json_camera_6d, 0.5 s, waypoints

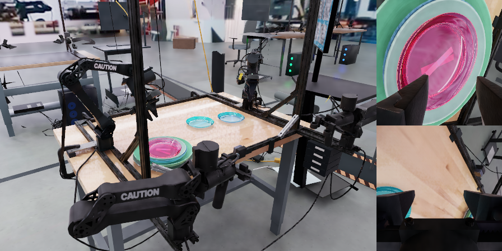R 337 -154 1458, -12 95 -30, -11 -31 -94, 80. L -156 -38 1200, 52 86 -2, 66 -41 -63, 34. Camera 611, 0 -91 -41
{"right": {"position": [0.337, -0.154, 1.458], "rotation": [0.987, 0.076, -0.144, -0.114, -0.312, -0.943], "gripper": 0.080}, "left": {"position": [-0.156, -0.038, 1.200], "rotation": [0.546, -0.315, 0.776, 0.659, -0.409, -0.631], "gripper": 0.034}}

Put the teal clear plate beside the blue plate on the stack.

{"right": {"position": [0.337, -0.154, 1.458], "rotation": [0.987, 0.077, -0.143, -0.113, -0.312, -0.943], "gripper": 0.080}, "left": {"position": [-0.048, -0.053, 1.372], "rotation": [-0.012, -0.395, 0.919, 0.818, -0.532, -0.218], "gripper": 0.035}}
